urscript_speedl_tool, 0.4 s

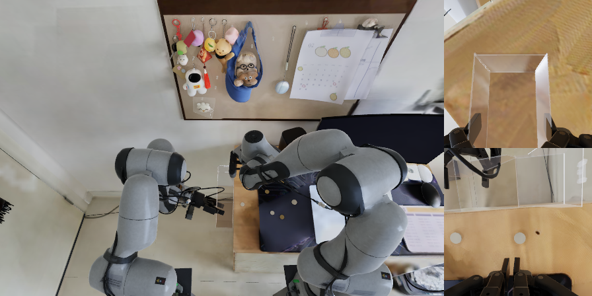R 98 1105 559, 0 100 -2, 9 1 100, 10. L -27 1233 467, 91 30 -27, -3 72 69, 81. Camera 1159, -2 83 56, 100 3 0

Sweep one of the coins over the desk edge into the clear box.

speedl(in_tool([-0.001, 0.000, -0.001, 0.01, 0.00, 0.01]), a=5) # right
rq_move(227) # right
speedl(in_tool([-0.004, 0.001, 0.004, 0.00, 0.00, 0.01]), a=5) # left
rq_move(136) # left
